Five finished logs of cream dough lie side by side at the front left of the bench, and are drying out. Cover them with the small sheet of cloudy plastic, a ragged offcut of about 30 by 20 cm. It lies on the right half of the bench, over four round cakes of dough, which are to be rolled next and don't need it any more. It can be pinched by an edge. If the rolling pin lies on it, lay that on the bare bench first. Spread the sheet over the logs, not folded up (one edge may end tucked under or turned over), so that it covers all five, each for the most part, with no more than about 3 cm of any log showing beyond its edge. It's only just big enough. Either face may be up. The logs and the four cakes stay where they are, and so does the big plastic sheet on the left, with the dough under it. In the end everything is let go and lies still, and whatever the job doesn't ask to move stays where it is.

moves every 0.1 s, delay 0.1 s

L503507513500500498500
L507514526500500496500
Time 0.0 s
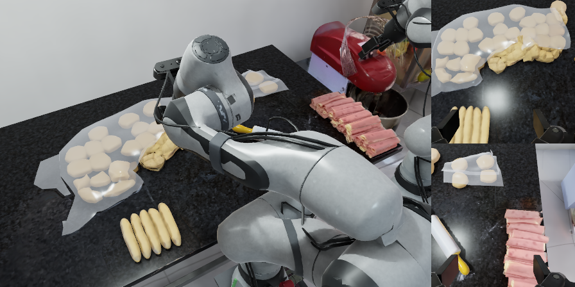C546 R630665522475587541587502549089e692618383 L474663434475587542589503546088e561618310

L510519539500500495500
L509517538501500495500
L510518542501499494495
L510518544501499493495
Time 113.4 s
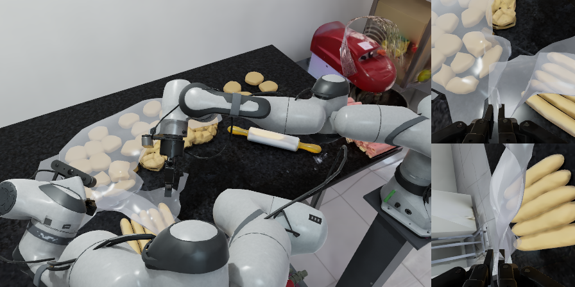C546 R462724416492566425490574566010e587678466 L407719406516581556589512457009e492631303

R517442464523508512490e537306429 L500461485523501504491
R519441458525509514490e544315421 L501460479524500504491
R520445455525510515490e550328419 L502462478525500504491
R521448452525510517490e554341419 L502461474526500505491
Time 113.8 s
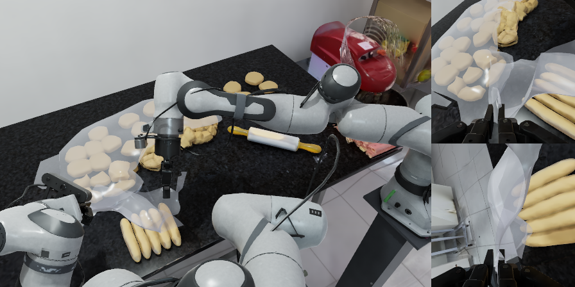C546 R463714407496578438488561578010e585659458 L408710398514570570589522460009e502640293

R521455458521510518490e557358429 L501465476523500505491
R521462461517510519490e559374439 L500467473522500505491
R520471471512510519490e560387453 L500470473520500504491
R519477479508509519490e560396462 L498473473518500504491
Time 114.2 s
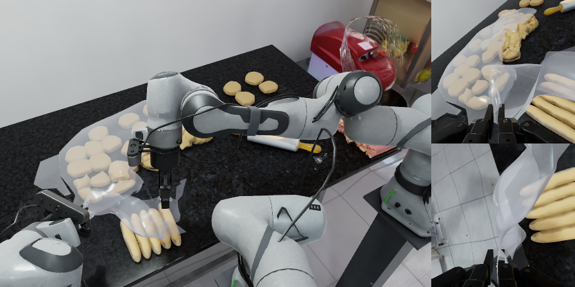C546 R465703391495592461485538591010e586645442 L411703389513556582588531465009e512649286

R517482490503509518490e558402475 L495479480514500504491
R517484494500508518490e557407482 L494482481512500504491
R516485497498508518490e557409487 L493485483510500504491
R516485496498507518490e556410488 L493488482509500504491
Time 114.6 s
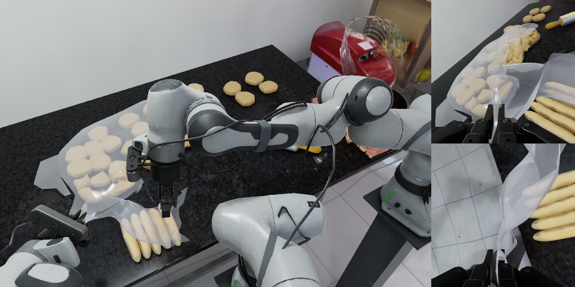C546 R466701384493596471485527595010e587641434 L412698382512546588588536469009e517656283

R516483494497507518490e556411489 L493490482507500504491e505509498
R516482493497506518490e556412489 L493491483506500503491e505505498
R515482494496506518490e555413491 L494493484505500503491
R515483496496506517490e555414493 L493496484505499503491
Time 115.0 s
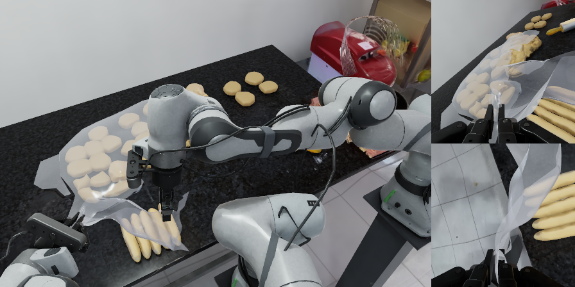C546 R467700381492596475485524596010e588640431 L413696379512541590588538471009e520658282

R515485495496506517490e554415493 L493497484504499503491
R515488494496505517490e553417493 L494498484504499503491e503502499
R515491497496505517490e553419495 L494499487504500503491e501502500
R514494498496505517490e552420496 L493500490503500503491
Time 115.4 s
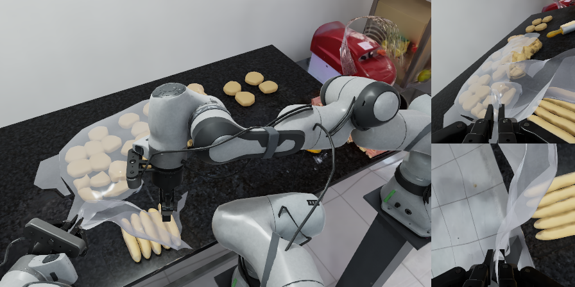C546 R467697378491597476485522596010e588639429 L413694376512539591588539472009e521658282

R513496501495505516490e551421498 L492501492502500502491
R512497504495505516490e551422500 L492502493
R512498505495504516490e550423501 L492502493
R511499504494504516490e550423501 L492502493
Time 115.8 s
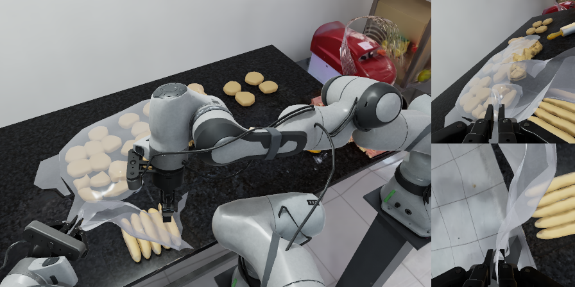C546 R468696378490597478486521597010e589638428 L413694376512537592587540472009e521658282

R512501503494504516490e550423501 L493502494
R512503502494504516490e550424500 L494501497
R513504500495503516490e550424500 L496501499
R513505498495503516490e550424499 L498500501
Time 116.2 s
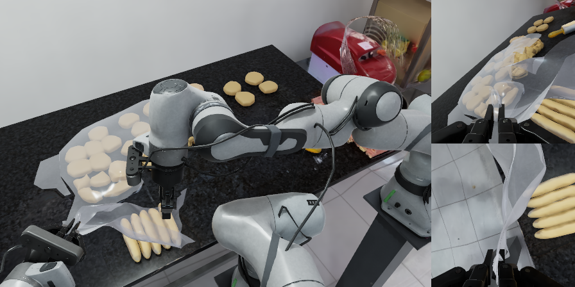C546 R467695379490597477487521597010e589638428 L411694374511537592587542473009e521658282

R514506497495503516490e550425499
R514506497495503516490e550425498
R514507497495503516490e550425498
R514507497495503516490e550425498
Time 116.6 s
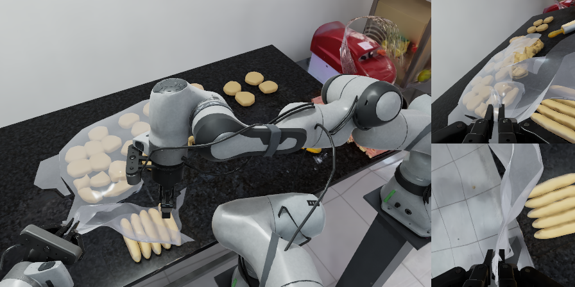C546 R467694379490597477487521597010e589638429 L411694374511537592587542473009e520658282

R514506497495503516490e550425498
R514507497495503516490e550425498
R514507497495503516490e550425498
R503503494499499499490e497506509
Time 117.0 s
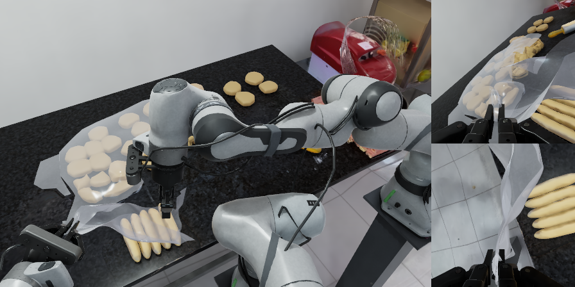C546 R467694379490597477487521597010e589638429 L411694374511537592587542473009e520658282

R503503495e493513517
R501505503e490520521
R498506512505500501490e489525520
R498506511505500501490e489530517
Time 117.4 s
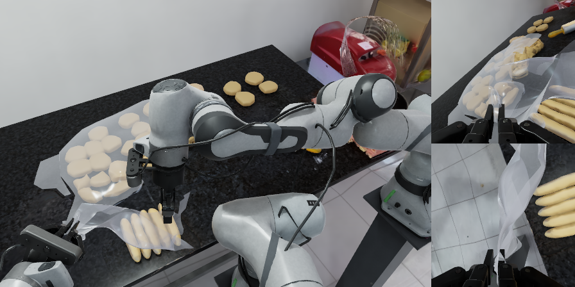C546 R468694375492596473487526596010e587642433 L411694374511537592587542473009e520658282

R498505507504499501490e488534512
R498505502503499501490e489537506
R499505499e489539500
R499504499e491539495
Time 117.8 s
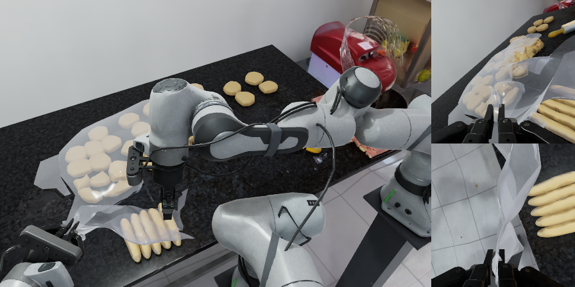C546 R468694378491597476486522597010e584650436 L411694374511537592587542473009e520658282

R500504501
R500504502
R500504504
R500503504
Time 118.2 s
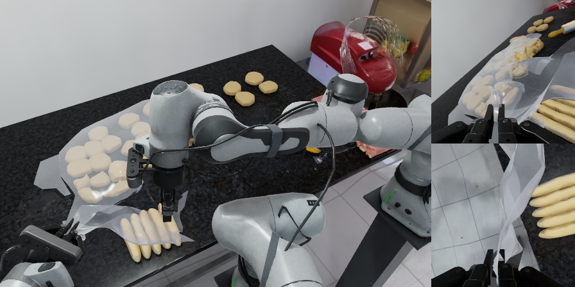C546 R468695377491597476486523596010e582657435 L411694374511537592587542473009e520658282

R500502504
R500502502
hold
hold
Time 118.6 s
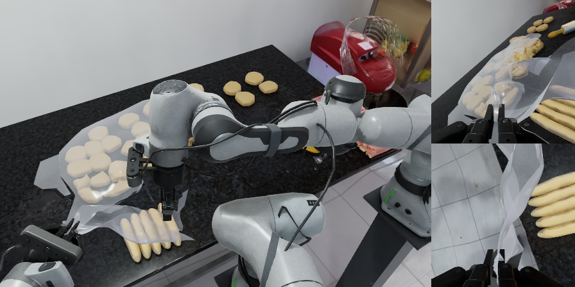C546 R468695378491597476486523596010e582658435 L411694374511537592587542473009e520658282

hold
hold
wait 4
R499501501
R499502502
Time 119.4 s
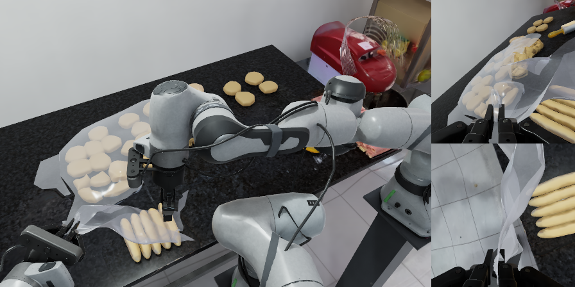C546 R468695377491597477486522596010e582659435 L411695374511537592587542473009e520658282

R499502503
R498502504
R498502505
R498502505
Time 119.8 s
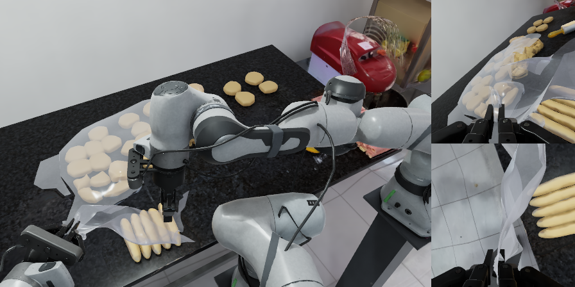C546 R468695376491597477485522596010e582659435 L411695374511537592587542473009e520658282

R498502506
R497502507
R497502507
R497502507
R498502506
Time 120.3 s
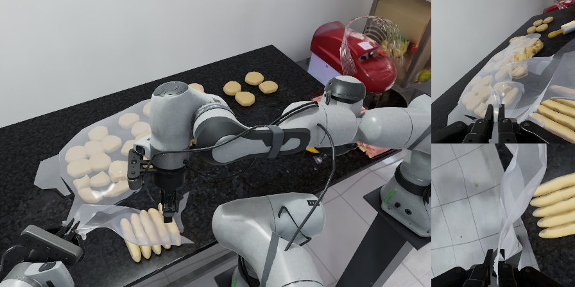C546 R468695376491597477485522596010e582659435 L411694374511537592587542473009e520658282

R498502506
R498502504
R499501503
hold
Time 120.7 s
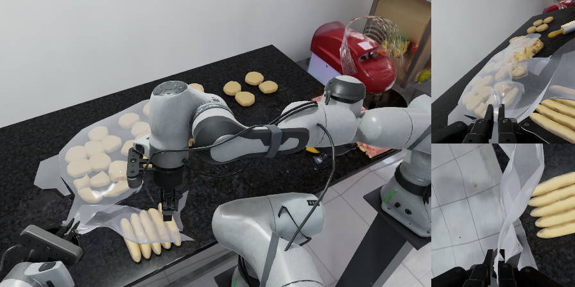C546 R468695378491597477486522597010e582659435 L411694374511537592587542473009e520658282

hold
hold
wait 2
R495503499494500500490 L493503500495499500491
R490507499488500500490 L487506501490499499491
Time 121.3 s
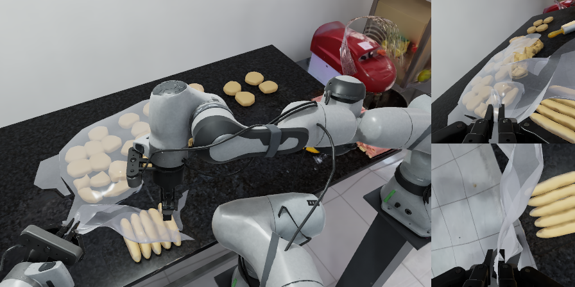C546 R468695378491597477486522597010e582659435 L411694374511537592587542473009e520658282

R486510499483500499490 L482510501484500498491
R485513499480500499490 L479515500480501498491
R489511498484500499490e498514510 L481515498482501499491
R491510496484500499490 L481515496482501499491
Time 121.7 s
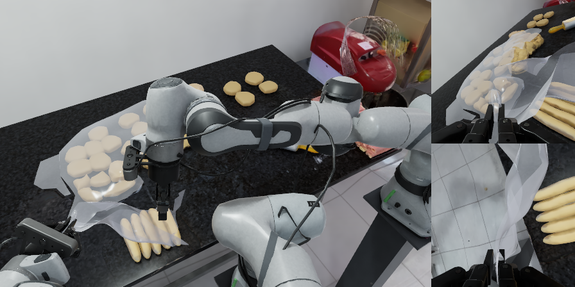C546 R464697379491593465487533593010e582661436 L408695375511543589588538471009e517656283

R492508493485500500490 L483515494482501499491
R493506492485500500490 L484515492482501499491
R494505494488499500490 L486513492485501500491
R495505495489499500490e499509503 L486512492485501500491
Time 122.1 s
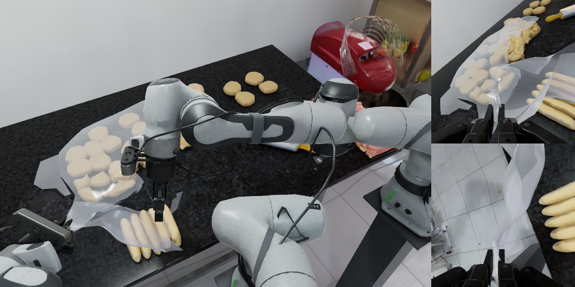C546 R462700380491589455488544589010e581664439 L405697376512553584588533467009e512650286

R495505494488500500490 L487512492485501499491
R494505494487500499490 L486512492485500499491
R494506495487500499490e499509501 L486512492485501499491
R495504496490500500490 L489511492487501500491
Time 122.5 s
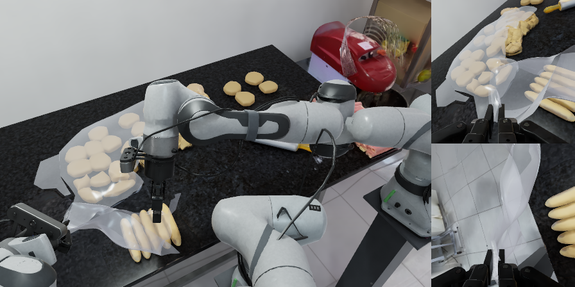C546 R460701380491585447488552585010e581666440 L403698376513559580589529464009e509646288

R497502495493500500490 L491510491490501500491
R499500494495500500490 L493509491492501500491
R500499493496499500490 L493509490493501500491
R500499493496499500490 L494508490493501500491
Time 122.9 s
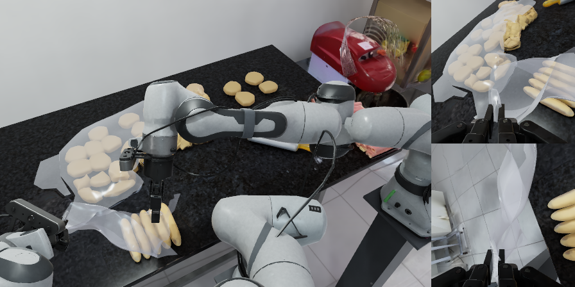C546 R459702380491583444489555583010e581667440 L401699377513563577589527463009e508643289

R500499494496500500490 L494509491494501500491
R500500495497500500490 L496507493494501500491
R499501498 L498505495496501500491
L500503497497501500491
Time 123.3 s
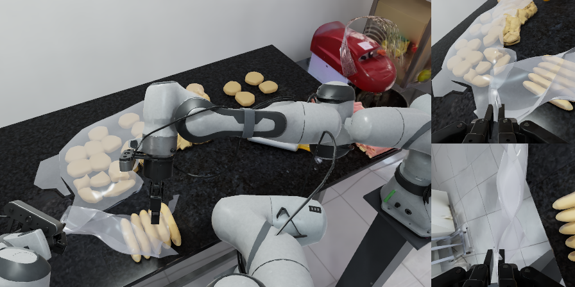C546 R459702378491581442488557581010e581667440 L400700375512566575589526462009e507642290

L501501498
L501501498
L501500499
hold
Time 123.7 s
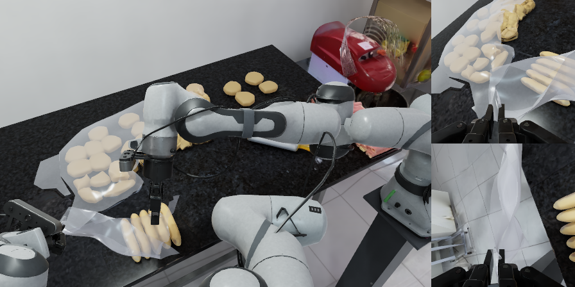C546 R459702378491581441489558581010e581667440 L400701374513568572589525461009e506640291

hold
hold
L501499501
L501499501
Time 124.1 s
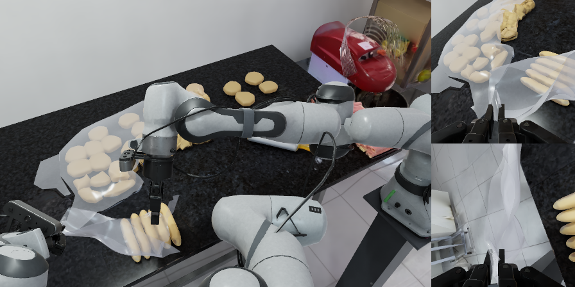C546 R459702378491581441488558581010e581667440 L400701374513568572589525461009e506640291

L501499501
L501499501
R501498502506500501490 L501497504507500501491
R501496504512500502490 L501494506513500502491
R501495506518500503490 L502492508519500502491
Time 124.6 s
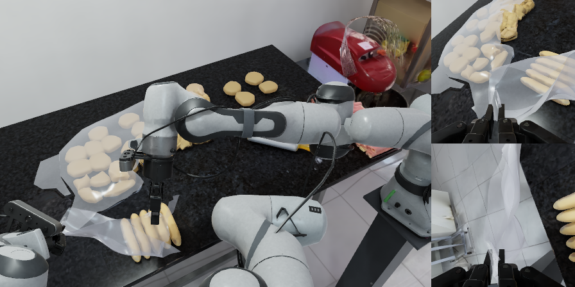C546 R459702379491581442488557581010e581667439 L400701374513567573588526460009e506641291

R502493508523501503490 L502490509523499502491
R502491509525502503490 L502488511525499502491
R503490510525502503490 L502486512526499503491
R503490512525503503490 L502485513526499503491
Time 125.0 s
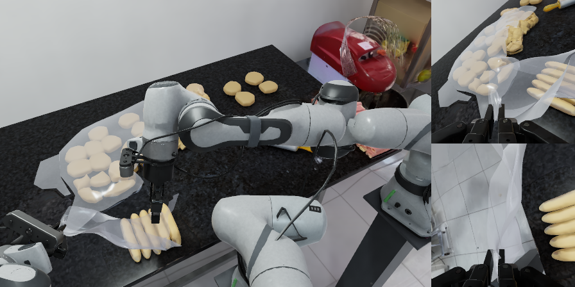C546 R459701379488590457484541590010e581664437 L400700375513554583587534465009e508649287

R504490514525504502490 L502484514526499503491
R505491516524504502490 L503483514525498503491
R506490516524505502490e504485481 L503482513525498503491
R507489516524505502490 L504482512525498503491e509531494
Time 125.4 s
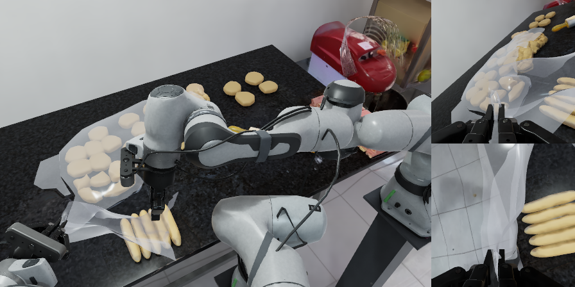C546 R459700381483596478482519596010e582660432 L401698377512536593586543472009e509660284

R508488516524505502490 L504482512525498503491e508525496
R509487515524504502490 L504483511524498503491
R509486515524504503490 L503484510523497502491
R509486516524505503490 L503483510523497502491e505520498
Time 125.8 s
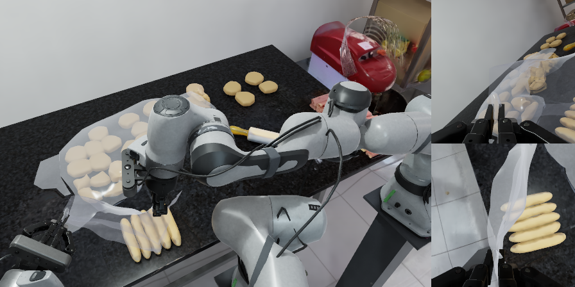C546 R460698384480598498481498598010e583657427 L403695380512515598584550482009e510668283

R509486516524505503490 L504482510524497502491e504518499
R509486516525505503490 L504483509523498502491
R508487515525504504490 L504484509522498502491
R507489515524504504490e505497480 L504483508523499503491
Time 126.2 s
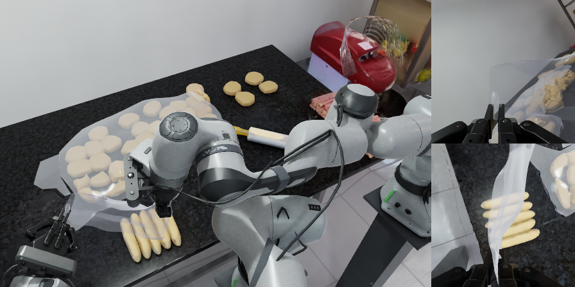C546 R462695386476595520482476595010e584655422 L404693382511494599583555494009e510674283

R507490515524504504490 L505482508524499503491e497519502
R505492514518505504490 L503484506519499501491e497511502
R504493511512505503490 L501489504512499500491
R504493510507505502490 L499491502505499500491
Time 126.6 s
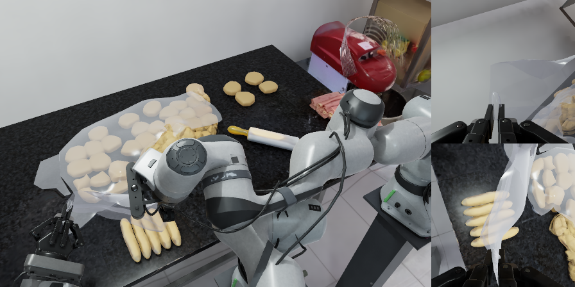C546 R463694388473589537482458589010e585655417 L405691384511476596582557505009e510680283

R503492510505505502490 L499490500503500500491
R503492509504505501490 L499491500
R503493508504504501490 L499492500
R504494505503504501490e501498498 L499493500
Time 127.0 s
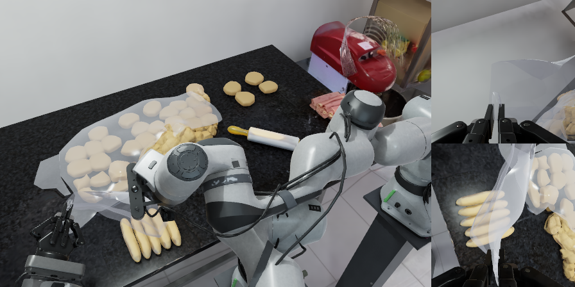C546 R463693390473588540484455588010e585655417 L405690384511473596582557507009e510680283

R503496501501503501490 L499496501
R502497499 L500498501
R501498499
R501498500
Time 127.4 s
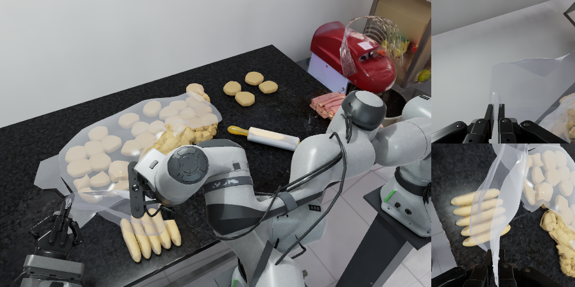C546 R463693391473587542487453587010e585655416 L405688384510472595582557508009e510680283

R501498500
hold
hold
hold
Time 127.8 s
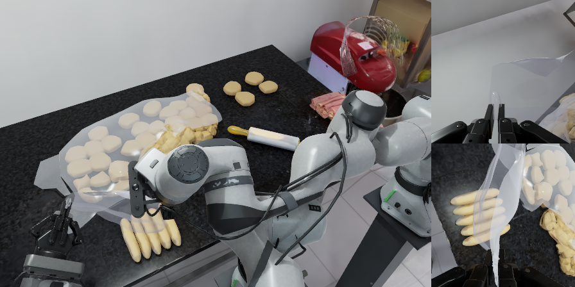C546 R464692391473587542488453588010e586655416 L405688385511472595582557508009e510680283

hold
hold
hold
hold
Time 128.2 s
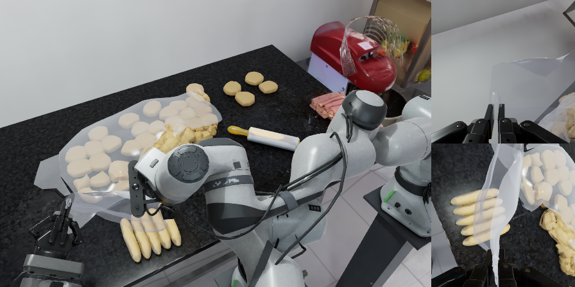C546 R464692391473587542488453588010e586655416 L405688384511472596582557508009e510680283

hold
hold
hold
hold
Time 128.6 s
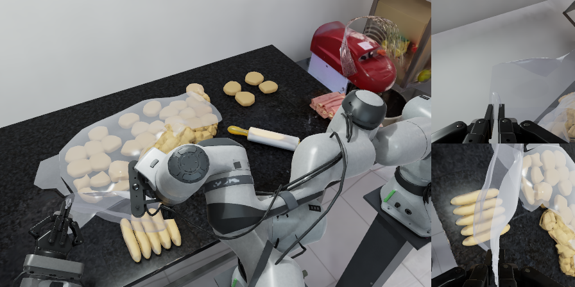C546 R464692391473586542487453587010e585655416 L405688384511473596582557507009e510680283

hold
hold
hold
hold
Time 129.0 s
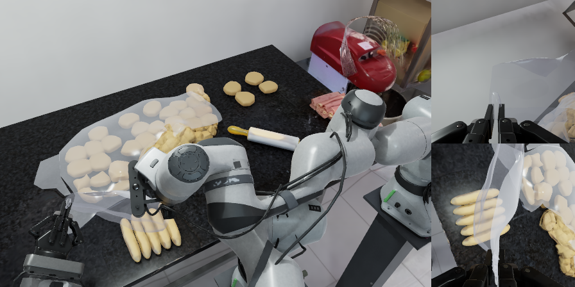C546 R464692391473587542487453588010e585655417 L405688384511472596582557507009e509680283

hold
hold
hold
hold
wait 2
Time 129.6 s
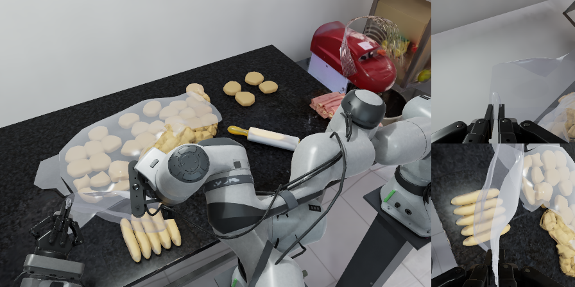C546 R464692391473587542487454588010e585655417 L405688384511472596582557507009e510679283

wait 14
R501501493492500498490 L501501493492499499491
R502502485483500496490 L502502487485499498491
R502502481477500495490 L502505481477499497491e509439498
R501501481474501495490 L503507479472500496491e510429501
